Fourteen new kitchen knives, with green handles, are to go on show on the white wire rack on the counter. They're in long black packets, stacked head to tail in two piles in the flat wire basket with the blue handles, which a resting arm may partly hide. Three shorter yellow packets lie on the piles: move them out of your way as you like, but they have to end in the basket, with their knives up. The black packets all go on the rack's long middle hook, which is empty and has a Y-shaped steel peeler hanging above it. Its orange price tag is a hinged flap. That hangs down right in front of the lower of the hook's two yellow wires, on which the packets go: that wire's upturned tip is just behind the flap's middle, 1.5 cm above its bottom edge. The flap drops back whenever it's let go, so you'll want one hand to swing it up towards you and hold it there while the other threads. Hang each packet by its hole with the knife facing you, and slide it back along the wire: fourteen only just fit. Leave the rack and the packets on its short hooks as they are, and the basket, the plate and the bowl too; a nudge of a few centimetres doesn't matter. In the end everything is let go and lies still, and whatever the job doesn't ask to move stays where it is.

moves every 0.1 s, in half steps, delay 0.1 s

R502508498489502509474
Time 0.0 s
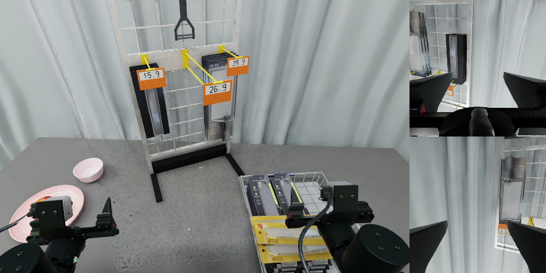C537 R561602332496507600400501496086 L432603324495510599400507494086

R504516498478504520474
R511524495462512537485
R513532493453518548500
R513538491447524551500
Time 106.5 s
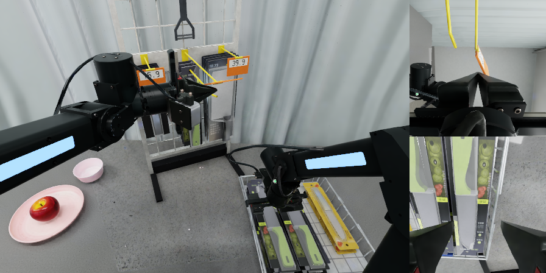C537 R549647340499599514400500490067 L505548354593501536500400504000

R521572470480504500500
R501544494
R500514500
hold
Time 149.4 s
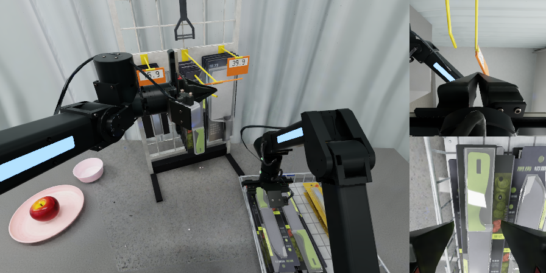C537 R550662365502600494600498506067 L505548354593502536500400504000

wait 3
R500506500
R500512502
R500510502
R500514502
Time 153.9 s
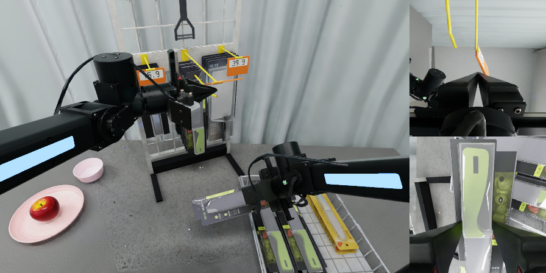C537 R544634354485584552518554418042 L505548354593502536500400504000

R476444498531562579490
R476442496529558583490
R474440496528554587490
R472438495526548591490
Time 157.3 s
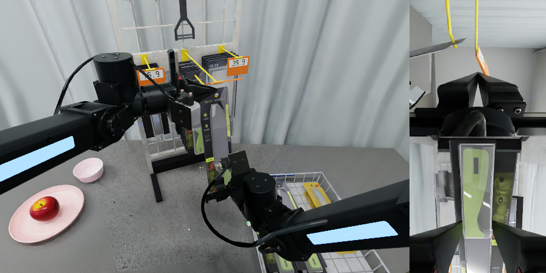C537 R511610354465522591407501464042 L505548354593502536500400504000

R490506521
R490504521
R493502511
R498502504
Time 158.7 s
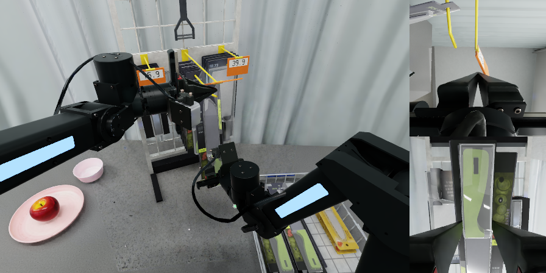C537 R504612370464518592407500464042 L505548354593502536500400504000

R453500622516498505490
R461504597512500503490
R471506574510500503490
R485506537
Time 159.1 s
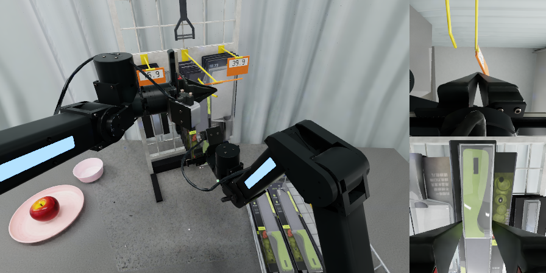C537 R496612392464508593407500464042 L505548354593502536500400504000

R495506512
hold
hold
R498504500
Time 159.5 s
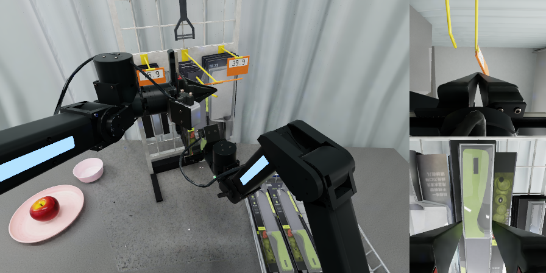C537 R495613395464507593407500464042 L505548354593502536500400504000

R500506500
R500504498
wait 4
R500502500498500500527
R500502500498500500527
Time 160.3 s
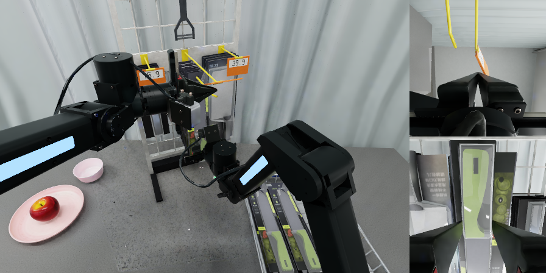C537 R495613395464507593407500463043 L505548354593502536500400504000

R500502500500500500523
R500502500498500498505
hold
R500506500
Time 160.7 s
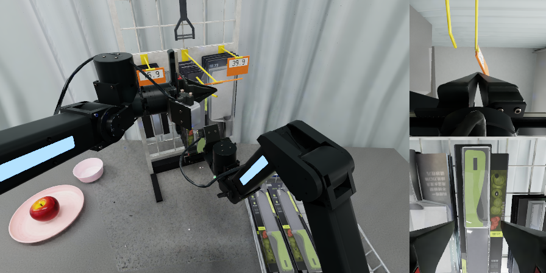C537 R495613395464506593407500463067 L505548354593502536500400504000

hold
R508498475
R519496449
R547512424483504490500
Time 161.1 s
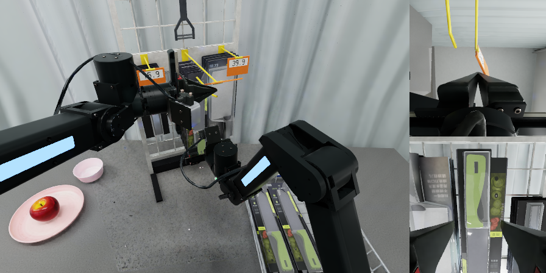C537 R496613392463508593407501463067 L505548354593502536500400504000

R572530412463508483500
R586550419448512475500
R587568426440514474500
R587576426434514474500
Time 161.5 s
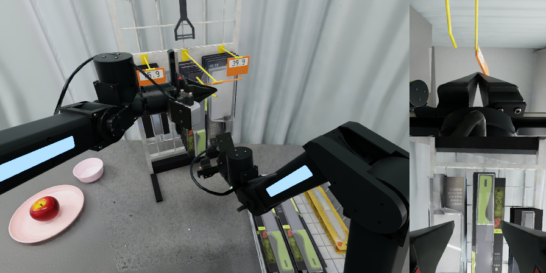C537 R508617377468532590406503466067 L505548354593502536500400504000

R589576422432514476500
R592576416430516479500
R592576412425516481500
R595570408423518485500
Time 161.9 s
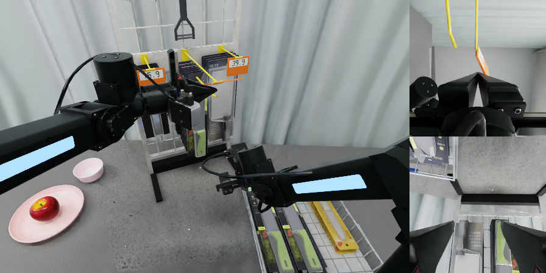C537 R525629362483569570404504473067 L505548354593502536500400504000

R597570404421520487500
R597570400419522491500
R595570400418522493500
R580586413430518496500
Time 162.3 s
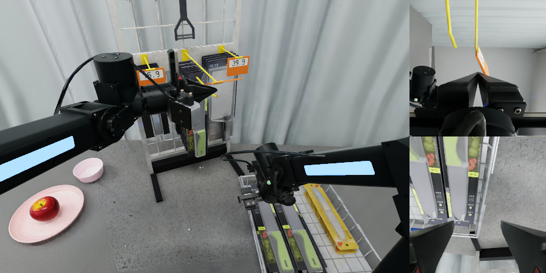C537 R543642346496596529401501485067 L505548354593502536500400504000

R563600427444514497500
R532598459470508499500
R512588483488502501500
R500550500
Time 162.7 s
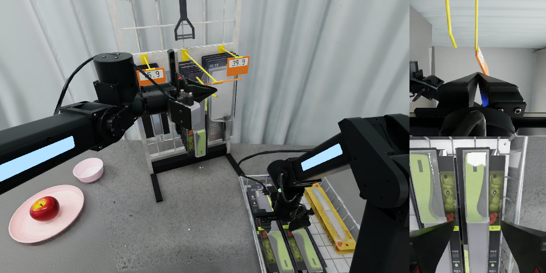C537 R554660334499600499400499494067 L505548354593502536500400504000

R500518502
hold
R501502494
R501502494
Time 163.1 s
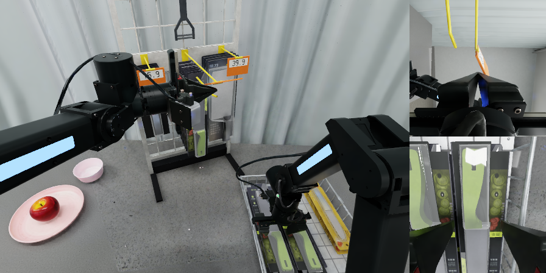C537 R553664335499600499400499494067 L505548354593502536500400504000

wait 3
R500506498
R502512500
R502510500
R502510502
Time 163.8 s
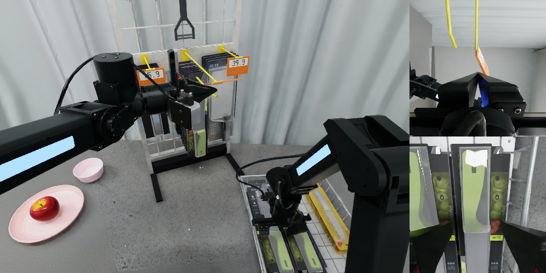C537 R554666334499600498400499494067 L505548354593502536500400504000

R500514500
R500510500
R502510500502498500500
R502512502
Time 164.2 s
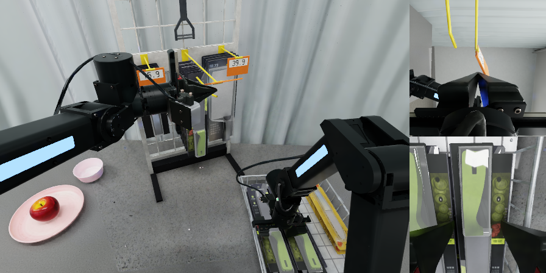C537 R554667334499600498400499494067 L505548354593502536500400504000

R502510502
R500504502
hold
hold
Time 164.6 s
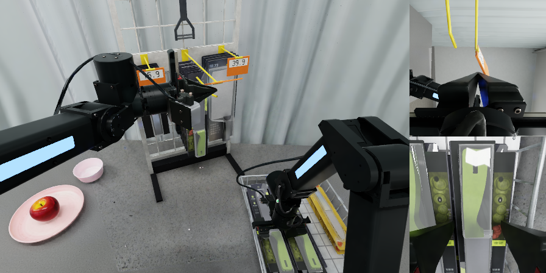C537 R554669334499600499400499493067 L505548354593502536500400504000

hold
R500502500500500500460
R500502500500500500460
R500500500500500500460
R500500500500500500460
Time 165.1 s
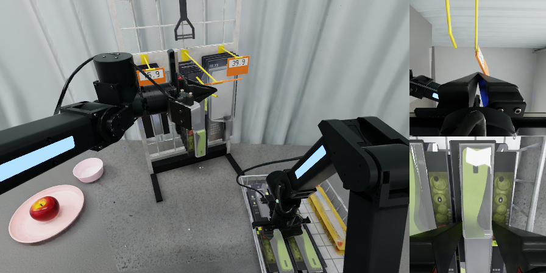C537 R554669334499600499400499493042 L505548354593502536500400504000

R500500500500500500460
R500500500500500500460
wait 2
R500474500
R500446500
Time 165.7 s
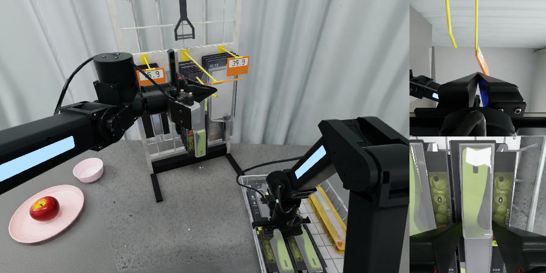C537 R554668334499600499400499493042 L505548354593502536500400504000

R492400503508498499490
R485372509518496500490
R465372515544494502490
R452386520566492504490
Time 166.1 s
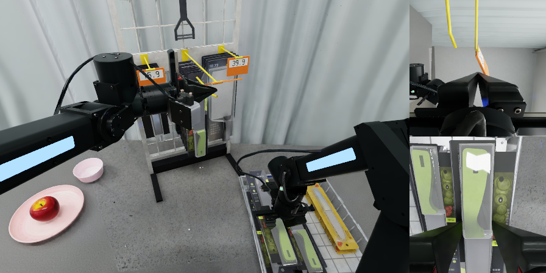C537 R551650335498600508401499490042 L505548354593502536500400504000

R439400527581492511490
R436404536587494520490
R432400542590496528490
R430394544589496534490
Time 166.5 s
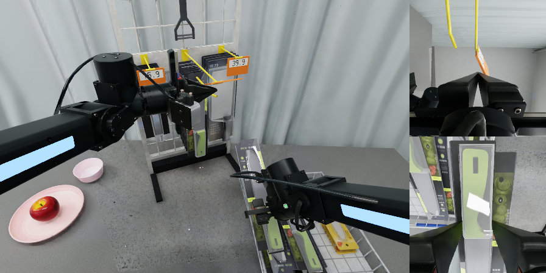C537 R540633337487584552402497481042 L505548354593502536500400504000

R432394542585496538490
R434396540579494537490
R430406538570492528490
R424412537562492520490
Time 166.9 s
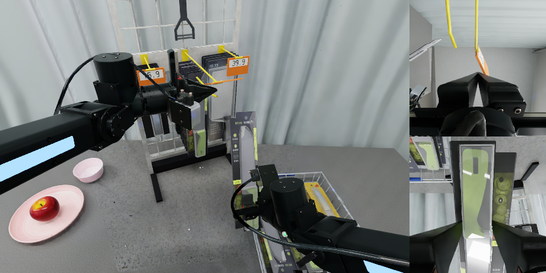C537 R527620342470549582405489472042 L505548354593502536500400504000

R425432533552492503490
R429448532545494488490
R458460522529498491490
R485462515518502500490
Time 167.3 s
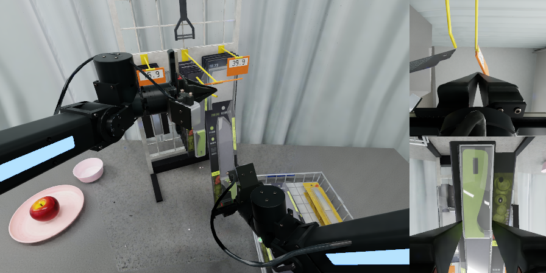C537 R513614346463528589408499462042 L505548354593502536500400504000

R499470510512504505490
R499474508507502507490
R499476508507502507490
R499478508508502505490
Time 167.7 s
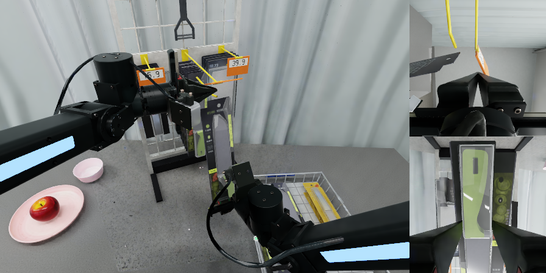C537 R513613347464525590407501462042 L505548354593502536500400504000

R497482506506502505490
R500488504
R500494502
hold
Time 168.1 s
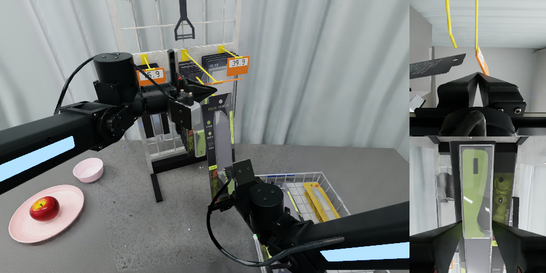C537 R513610348464522591407501463042 L505548354593502536500400504000

hold
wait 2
R497498508
R495498516
R492500521
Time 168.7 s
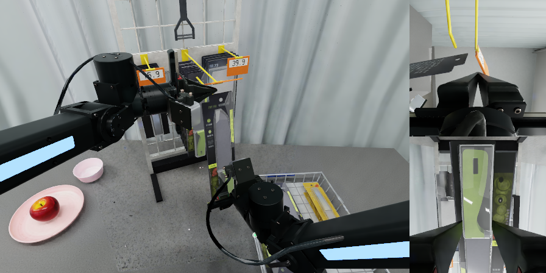C537 R512609349465521591407501464042 L505548354593502536500400504000

R490502521
R490504519
R490504519
R490504519
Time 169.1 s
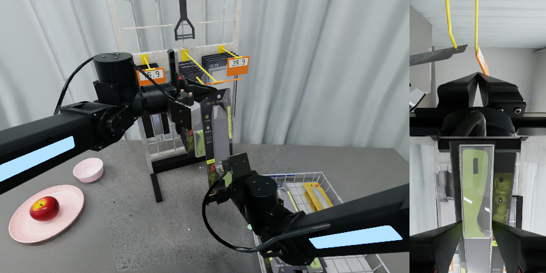C537 R511610353465522591407500464042 L505548354593502536500400504000

R488506521
R490508521
R490508519
R490506519
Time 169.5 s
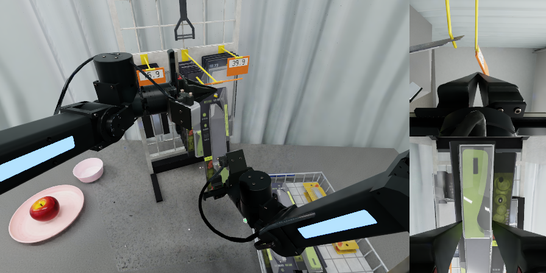C537 R510611357465522591407500464042 L505548354593502536500400504000

R490504521
R493502513
R496502504
R498504500
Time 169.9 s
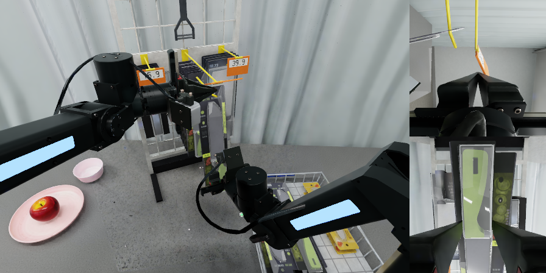C537 R508611360465522591407500464042 L505548354593502536500400504000

R498504500
hold
hold
hold
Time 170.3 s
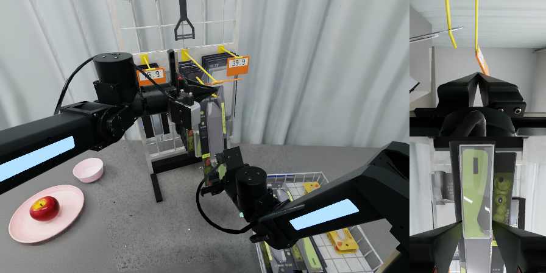C537 R508611360464522591407500464042 L505548354593502536500400504000

hold
R492502517502500500490
R487504537504500500490
R474502570508500503490
R463498595512500505490
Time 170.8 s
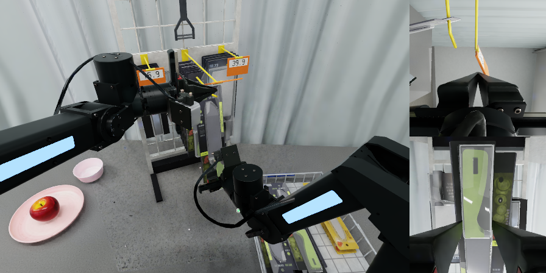C537 R506612365465521591407501464042 L505548354593502536500400504000

R460498605514498505490
R460498605514498505490
R466502583510498503490
R472504562508500503490
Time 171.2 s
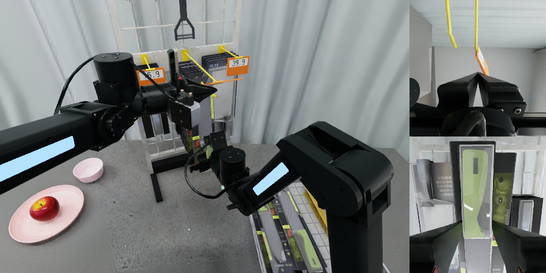C537 R499613385464512592407500464042 L505548354593502536500400504000

R485504531
R495502510
hold
hold
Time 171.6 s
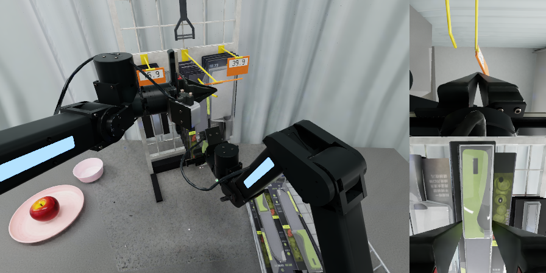C537 R496613391464510593407500464042 L505548354593502536500400504000

hold
R500502500500500500527
R500502500500500500527
R500502500498500500523
R500510500496500498505
R500510500
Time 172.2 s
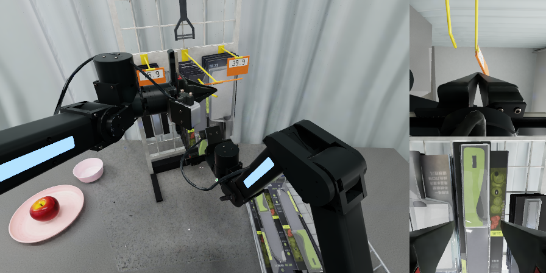C537 R496612391464508593407500464067 L505548354593502536500400504000

R500506500
R500506500
R513502473
R523498446
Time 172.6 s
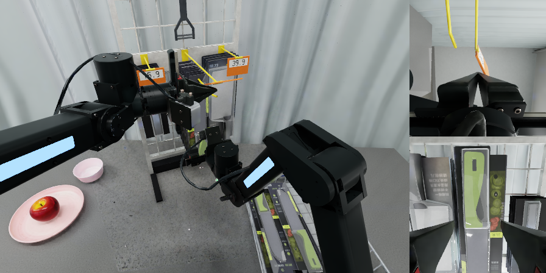C537 R497613390464510593407501464067 L505548354593502536500400504000

R559512425481506486500
R590526418466514475500
R613550424451520465500
R619570429441522462500
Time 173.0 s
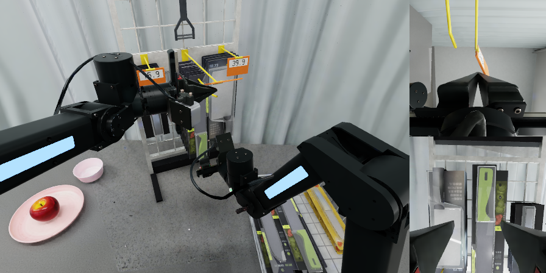C537 R508615377469526592406505467067 L505548354593502536500400504000

R623576427435522466500
R624578423430520470500
R626578417428520475500
R622572417425518481500
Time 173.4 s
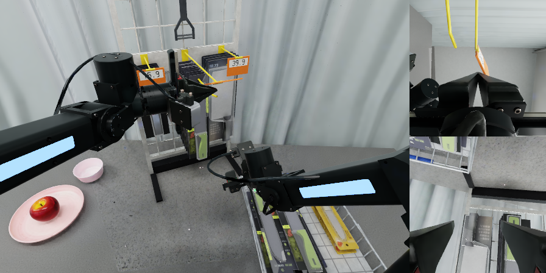C537 R532627364490564576404514476067 L505548354593502536500400504000

R618566416427518489500
R618562414426518495500
R616562414426518501500
R614562414425518507500
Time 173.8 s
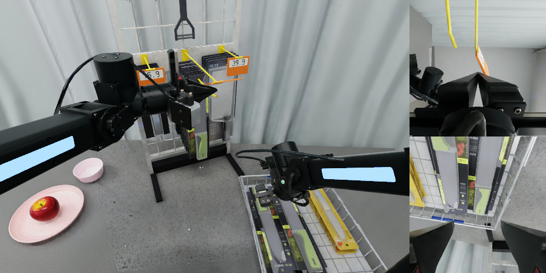C537 R556639350503592539402510485067 L505548354593502536500400504000

R595580422437514510500
R581598431447512513500
R540598461469504509500
R511588489490500503500
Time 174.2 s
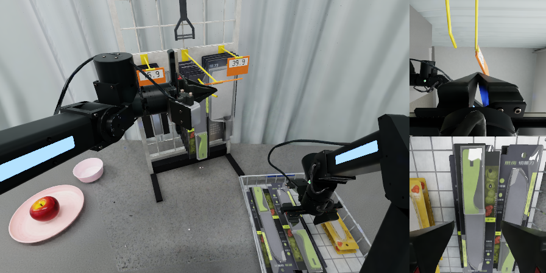C537 R574656336500600500400500495067 L505548354593502536500400504000

R496550504
R498518502
hold
R498502496
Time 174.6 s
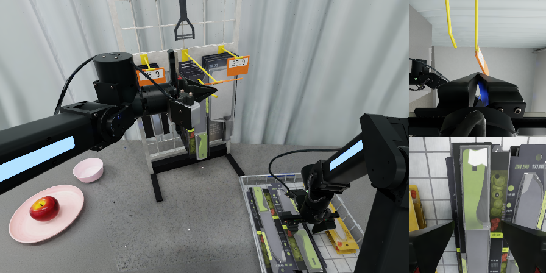C537 R574664336499600499400499494067 L505548354593502536500400504000

R498502496
R498500496
R498500496
hold
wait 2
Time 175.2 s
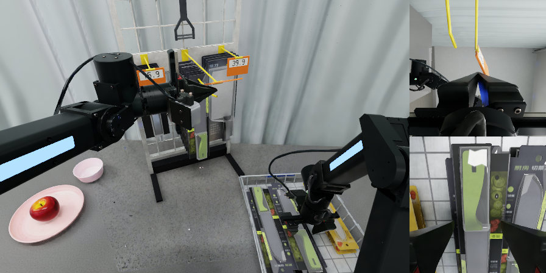C537 R574665335499600498400499494067 L505548354593502536500400504000

hold
R500506500
R500512500
R500510502
R500512500
R500514500
R500512500
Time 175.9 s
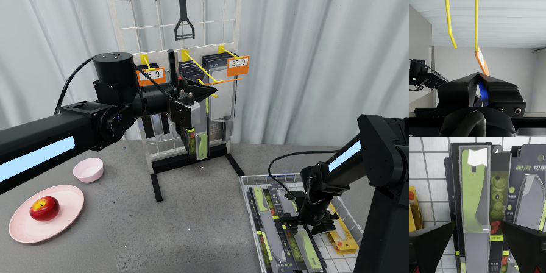C537 R574666335499600499400499494067 L505548354593502536500400504000

R500512500
R500514500
R500512498
R500506500
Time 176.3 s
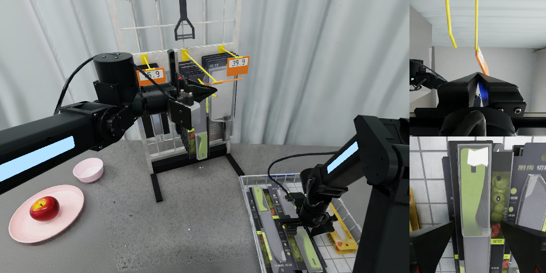C537 R574668335499600499400499494067 L505548354593502536500400504000

hold
hold
hold
R500502500500498500460
R500502500500498500460
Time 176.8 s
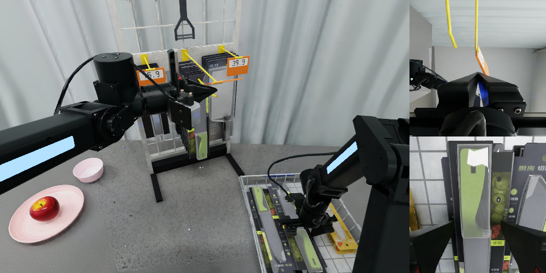C537 R574669335499600498400499494060 L505548354593502536500400504000

R500502500500500500460
R500502500500500500460
R500500500500500502460
R500500500500500502460
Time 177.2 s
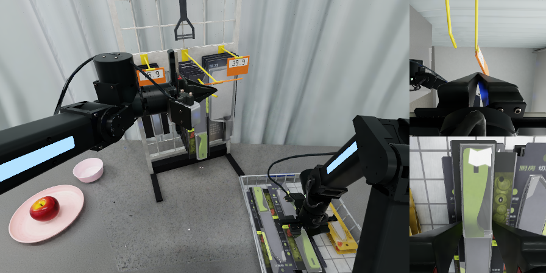C537 R574669335499600499400499494041 L505548354593502536500400504000

hold
hold
R500472500
R500444500
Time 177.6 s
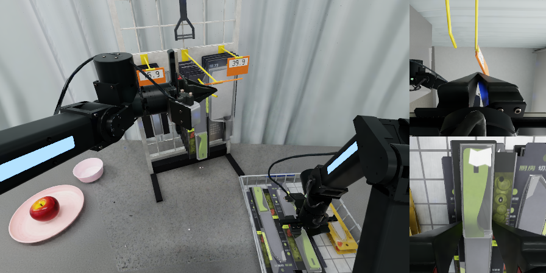C537 R574668335498600498400498494041 L505548354593502536500400504000

R488398505510498497490
R477370508519496494490
R443374511543494492490
R417392508561492492490
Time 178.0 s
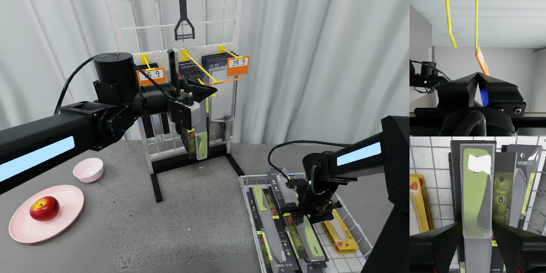C537 R570650337500600509400501490041 L505548354593502536500400504000

R396404521580492501490
R393404532591494510490
R390400538592496525490
R390394540591494534490
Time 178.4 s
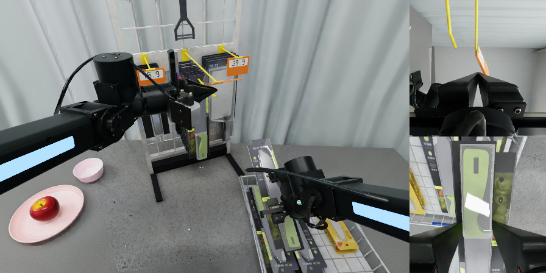C537 R550633338494585552402504482041 L505548354593502536500400504000

R394396539584494544490
R400396537578492549490
R402406535569488538490
R402412535562486528490
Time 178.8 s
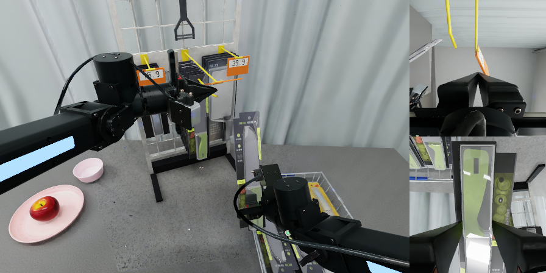C537 R530620342472549582404491473041 L505548354593502536500400504000

R413432534552490507490
R425446531545494490490
R458456522531500491490
R487460515520504500490
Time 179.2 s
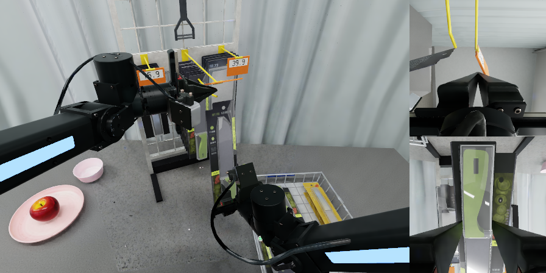C537 R513614347463529588408499461041 L505548354593502536500400504000

R503470510512506505490
R501476508508504505490
R501476506508502505490
R501478506508502505490
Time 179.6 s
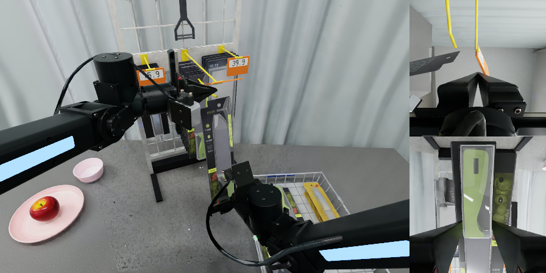C537 R512613347463525590408501462041 L505548354593502536500400504000

R501482506506502505490
R502488504
R502494502
hold
